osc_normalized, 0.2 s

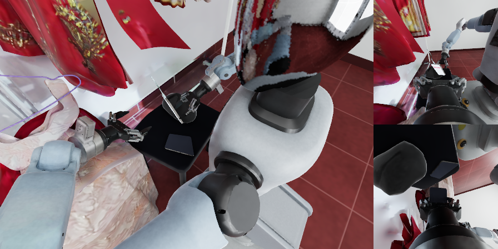R 361 -125 585, 32 82 -48, -85 47 24, 75. L 377 68 740, 3 -89 -45, -99 2 -11, 104. Camera -5 327 1297, 33 -48 -81, -83 -56 -1

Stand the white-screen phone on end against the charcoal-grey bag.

[0.027, 0.041, 0.002, 0.016, -0.211, 0.083, 0.35, 0.036, -0.212, -0.111, -0.017, -0.008, -0.213, -1.00]
